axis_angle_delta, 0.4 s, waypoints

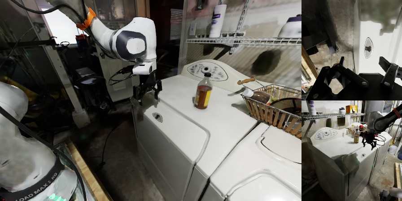R 451 -58 57, 0 -1 -100, 97 -26 0, 88. Camera 112 -386 356, 62 58 -52, 66 -75 -4

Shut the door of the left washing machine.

position: -1.0 0.7 0.0; rotation: 0.46 0.79 0.41 0.5
